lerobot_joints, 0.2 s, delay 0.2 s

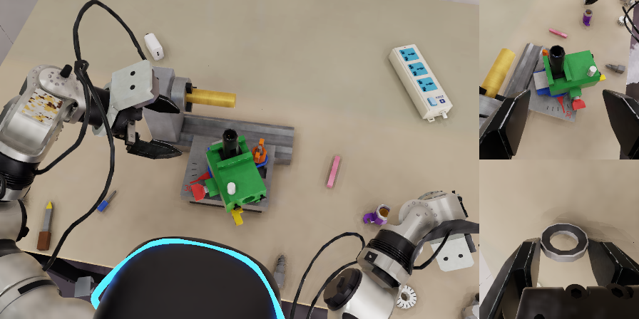R joints -56 -14 -39 42 88 -36 -54, 384 -314 32, 44 -35 -83, -34 79 -51, 44. L joints -64 69 -18 -2 -39 57 -72, 307 138 225, 29 -72 -62, -92 -39 2, 70. Camera 46 -38 710, 44 13 -89, 28 -96 0
{"right_j1.pos": -56.1, "right_j2.pos": -14.0, "right_j3.pos": -38.6, "right_j4.pos": 42.2, "right_j5.pos": 87.5, "right_j6.pos": -36.0, "right_j7.pos": -54.4, "right_grip.pos": 53, "left_j1.pos": -64.3, "left_j2.pos": 68.9, "left_j3.pos": -18.5, "left_j4.pos": -2.2, "left_j5.pos": -39.0, "left_j6.pos": 57.4, "left_j7.pos": -72.4, "left_grip.pos": 85}

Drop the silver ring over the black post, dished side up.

{"right_j1.pos": -57.1, "right_j2.pos": -14.6, "right_j3.pos": -35.3, "right_j4.pos": 35.9, "right_j5.pos": 83.7, "right_j6.pos": -38.0, "right_j7.pos": -64.2, "right_grip.pos": 0, "left_j1.pos": -64.3, "left_j2.pos": 68.9, "left_j3.pos": -18.5, "left_j4.pos": -2.2, "left_j5.pos": -38.9, "left_j6.pos": 57.4, "left_j7.pos": -72.4, "left_grip.pos": 86}
